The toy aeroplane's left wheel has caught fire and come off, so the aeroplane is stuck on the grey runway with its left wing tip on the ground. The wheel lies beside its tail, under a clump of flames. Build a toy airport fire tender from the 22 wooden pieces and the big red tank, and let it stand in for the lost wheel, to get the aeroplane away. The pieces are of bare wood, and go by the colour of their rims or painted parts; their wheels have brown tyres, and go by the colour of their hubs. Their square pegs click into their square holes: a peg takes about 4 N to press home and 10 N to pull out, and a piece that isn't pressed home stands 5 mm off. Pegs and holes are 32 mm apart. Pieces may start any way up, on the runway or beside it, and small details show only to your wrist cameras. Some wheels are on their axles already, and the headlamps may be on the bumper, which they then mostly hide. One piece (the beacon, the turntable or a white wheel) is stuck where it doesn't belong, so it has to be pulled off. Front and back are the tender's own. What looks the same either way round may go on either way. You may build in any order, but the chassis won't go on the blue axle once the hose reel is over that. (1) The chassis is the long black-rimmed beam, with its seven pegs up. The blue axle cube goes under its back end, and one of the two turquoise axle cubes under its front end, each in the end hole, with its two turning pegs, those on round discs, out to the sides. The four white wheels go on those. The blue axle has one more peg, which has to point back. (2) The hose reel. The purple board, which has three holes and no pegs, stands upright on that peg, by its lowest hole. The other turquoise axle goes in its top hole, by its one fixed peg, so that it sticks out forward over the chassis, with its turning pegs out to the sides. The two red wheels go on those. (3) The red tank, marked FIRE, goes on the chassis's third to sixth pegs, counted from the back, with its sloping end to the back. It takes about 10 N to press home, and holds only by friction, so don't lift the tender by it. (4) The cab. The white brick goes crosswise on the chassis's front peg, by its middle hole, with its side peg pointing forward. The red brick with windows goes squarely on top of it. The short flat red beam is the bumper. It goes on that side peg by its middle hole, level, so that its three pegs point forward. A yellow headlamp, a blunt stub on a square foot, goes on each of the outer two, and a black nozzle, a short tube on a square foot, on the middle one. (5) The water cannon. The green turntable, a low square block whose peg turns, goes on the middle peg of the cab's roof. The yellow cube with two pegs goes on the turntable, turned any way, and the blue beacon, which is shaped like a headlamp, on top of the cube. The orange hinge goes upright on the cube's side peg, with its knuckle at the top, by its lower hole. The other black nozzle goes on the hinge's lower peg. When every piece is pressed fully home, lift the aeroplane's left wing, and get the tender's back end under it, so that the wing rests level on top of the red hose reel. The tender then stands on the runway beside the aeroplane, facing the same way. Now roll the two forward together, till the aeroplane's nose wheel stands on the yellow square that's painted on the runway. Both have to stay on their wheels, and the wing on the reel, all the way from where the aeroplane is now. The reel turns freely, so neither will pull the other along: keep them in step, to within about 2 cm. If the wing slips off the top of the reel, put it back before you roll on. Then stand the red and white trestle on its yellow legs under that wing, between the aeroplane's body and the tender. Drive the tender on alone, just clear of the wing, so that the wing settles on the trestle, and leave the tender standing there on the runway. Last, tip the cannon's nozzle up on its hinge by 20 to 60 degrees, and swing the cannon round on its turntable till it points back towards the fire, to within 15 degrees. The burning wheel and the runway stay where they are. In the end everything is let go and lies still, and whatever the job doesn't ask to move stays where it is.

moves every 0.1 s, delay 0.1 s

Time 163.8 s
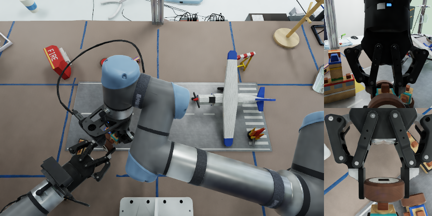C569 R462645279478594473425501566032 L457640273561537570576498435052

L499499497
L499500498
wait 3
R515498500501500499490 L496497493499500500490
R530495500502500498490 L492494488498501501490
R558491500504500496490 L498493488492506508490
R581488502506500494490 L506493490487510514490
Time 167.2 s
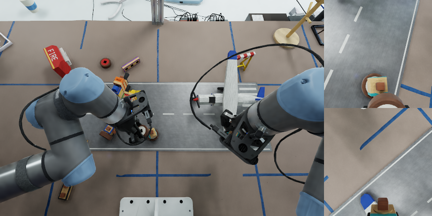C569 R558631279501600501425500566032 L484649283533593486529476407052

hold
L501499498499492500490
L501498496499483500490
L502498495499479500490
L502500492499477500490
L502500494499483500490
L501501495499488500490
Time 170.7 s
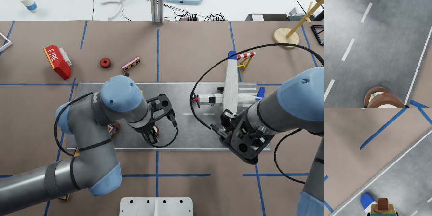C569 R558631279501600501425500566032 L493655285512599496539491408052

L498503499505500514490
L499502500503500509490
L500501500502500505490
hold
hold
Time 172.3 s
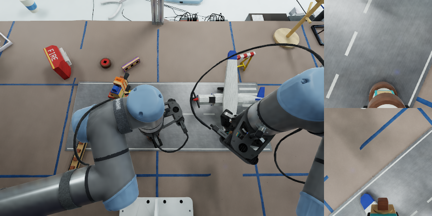C569 R558631279501600501425500566032 L492657285500600500539500408052

L499506500
L499504500
L499503500
L498503500
L498502500
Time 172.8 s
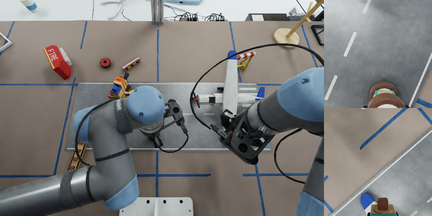C569 R558631279501600501425500566032 L493658285500600500539500408052

L498502500
L498502500
L498502500
L498502500
L498502500
L498502500
L498502500
L498502500
L498502500
L498502500
L498502500
L499501500500500500517
L500500500500500500517
L500487500500500500517
L500474500500500500517
L497463511500501500513
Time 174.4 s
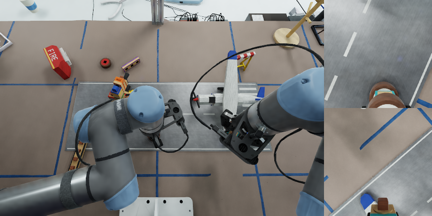C569 R558631279501600501425500566032 L492657285500600500539500408069

L494455523
L485451545500503500500
L479449563500505500500
L471450578500508500500
L466452588500510499500
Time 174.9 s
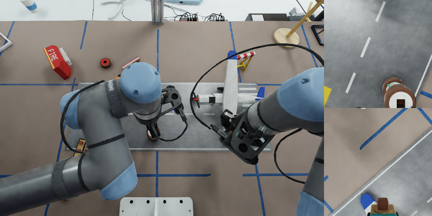C569 R558631279501600501425500566032 L489643296500600500536500407069

L460458595500512500500
L456464598500513499500
L451471600500515500500
L448478600500516500500
L445486600501518499500
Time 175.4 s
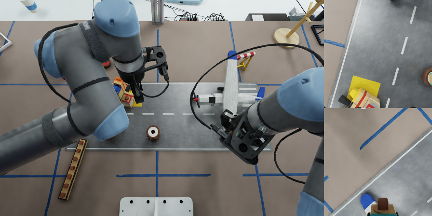C569 R558631279501600501425500566032 L477633324500600499523499403069

L442493599501519499500
L438502597501521499500
L435509595500522499500
L432519590500523500500
L430527586500523500500
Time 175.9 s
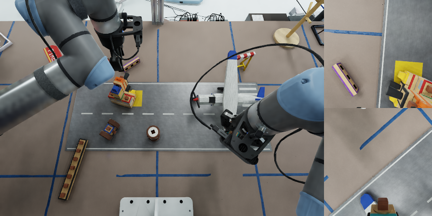C569 R558631279501600501425500566032 L459633353500600500502500400069

L428540576500523500500
L427550568500523500500
L432557550500521499500
L438561535501518499500
L451553519501514499500
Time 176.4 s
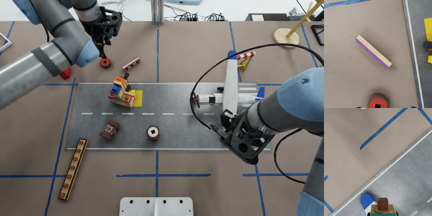C569 R558631279501600501425500566032 L439647373500600499479499402069

L461546508501510500500
L473532503500506500500
L483520501500503500500
L490512500
L495506499
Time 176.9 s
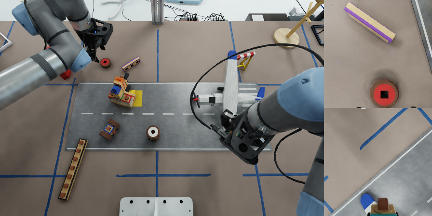C569 R558631279501600501425500566032 L430658375501600500471500404069

L497503499
L498502499
L499502499
L499501499
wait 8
L504510499
L508519498
L509529498500499500500
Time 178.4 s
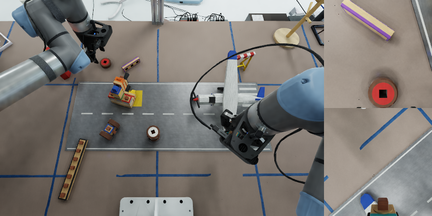C569 R558631279501600501425500566032 L429660375501600499471500404069

L511535498
L509534499
L506532500
L504523500
L503514501
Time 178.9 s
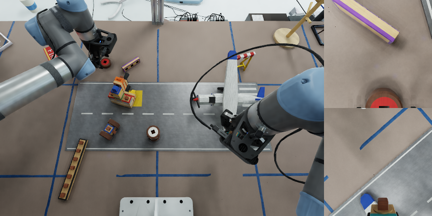C569 R558631279501600501425500566032 L432670374501600499471500404069

L502508501
L502503501
L501501501500499500460
L501500501500499500460
L501500501500500500460
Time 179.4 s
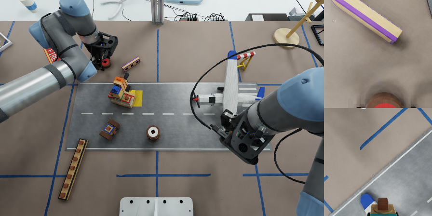C569 R558631279501600501425500566032 L432672374501600499472500404069

hold
L501499501500500500460
L501500501500500500460
L501500501500500500460
L501500501500500500460
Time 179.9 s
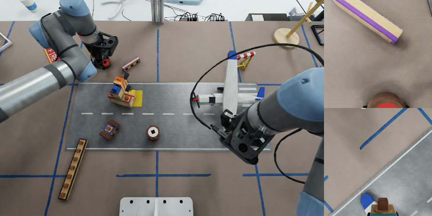C569 R558631279501600501425500566032 L432672374501600499472500404052

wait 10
R485495500501504503490 L501487498
R470490500502507506490 L501474496
R441488500503515514490 L505460479502499496490
R418487500505521521490 L506449465503499492490
R400493499505527528490 L509443445505499486490
R388498499504532533490 L512440428506499480490
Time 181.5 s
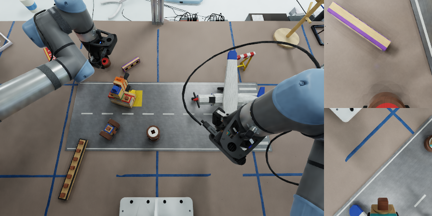C569 R543628279489599505435489575032 L434663368505600501472502404052

R382505498502534536490 L515442415507499476490
R379511498500535539490 L517445406507499472490
R379518498497534540490 L520450399508499470490
R380523498495533541490 L520453396508499468490
R382530497492530541490 L521458393508499467490
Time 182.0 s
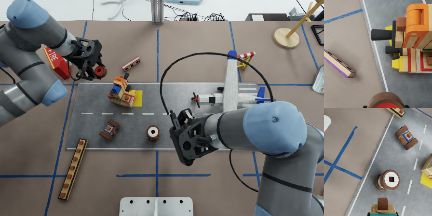C569 R507631279456588517474469591032 L439647342532594509475517405052

R383535497491528541490 L522462392508498466490
R393539497490524537490 L523468391508498465490
R402542497490520533490 L524472391508498465490
R423538497492515525490 L527478391508499465490
R440533498494511519490 L529482391508499465490
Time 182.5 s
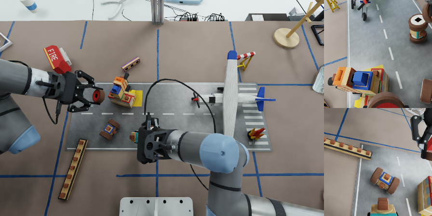C569 R475643279431568525510475596032 L446638309562577517485533407052

R461523498496507512490 L530490399507499469490
R476514499498504507490 L530496407506499472490
R487508499499502503490 L526501426504499479490
R493503500 L522504443503499484490
R496501500 L514504463502499490490
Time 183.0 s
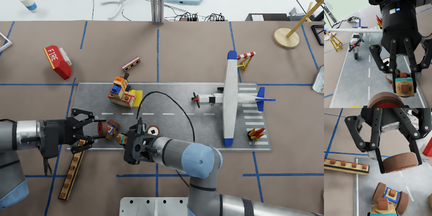C569 R465649279426562527518479596032 L455636281581554522496542409052

R498500500 L508504479501499494490
L504503489501499497490
L502502496
L501502499
hold
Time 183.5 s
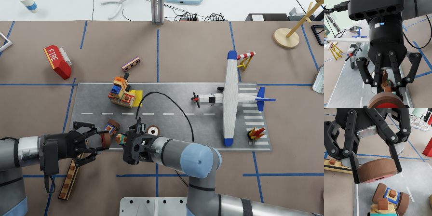C569 R465649279426562527518479596032 L457637276584550523499543410052

hold
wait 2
L505506502
L511512502499499501490
L512513502
L512513501
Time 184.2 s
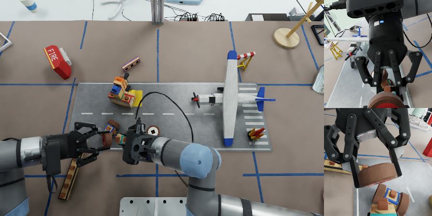C569 R465649279426562527518479596032 L458639276583550523500543410052

L510511501
L508509501
L507505502
L506501503
L505499503
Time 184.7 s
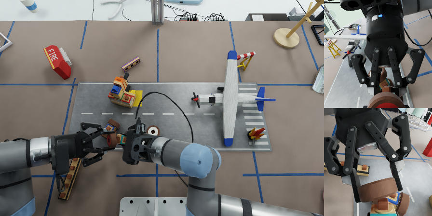C569 R465649279426562527518479596032 L461642277583551523500542409052

L504498503
L503499502497502506490
L503499502494504512490
L503499502491506518490
L503499501489507522490
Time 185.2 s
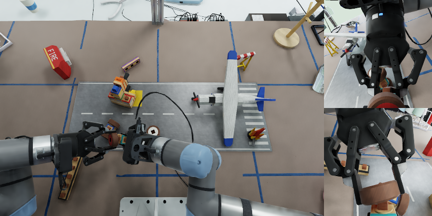C569 R465649279426562527518479596032 L462642277580557520495539408052

R499498499 L503498501489507523490
R499498499 L502498500489507522490
R499498499 L501499500491505517490
R499498500 L501499499494504512490
R499499500 L500499500496502507490
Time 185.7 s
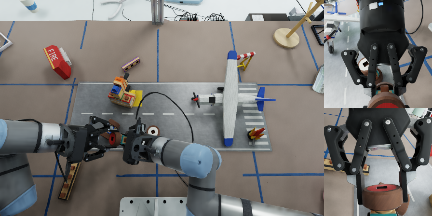C569 R465649279426562527518479596032 L462643277567574508482527405052

L500499500498501504490
hold
hold
hold
hold
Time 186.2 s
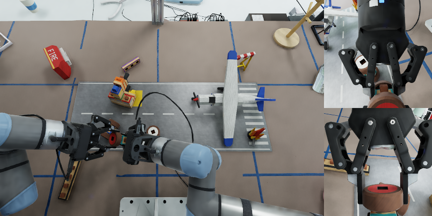C569 R465649279426562527518479596032 L462643277564577506480524405052

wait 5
L502501500
L504503500
L505505500
L507506500
L507507500
